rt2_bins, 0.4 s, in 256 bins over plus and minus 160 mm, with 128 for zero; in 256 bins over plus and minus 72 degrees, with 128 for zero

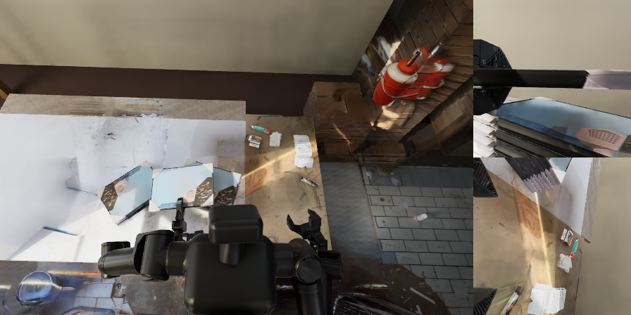R 280 -330 266, 81 23 -55, 28 -96 1, 103. L 335 273 219, 100 6 -3, -2 -13 -99, 19. Camera -88 -1 1538, 47 -1 -88, 2 -100 2

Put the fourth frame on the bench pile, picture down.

0 128 128 128 128 128 128 0 140 168 141 115 128 152 255
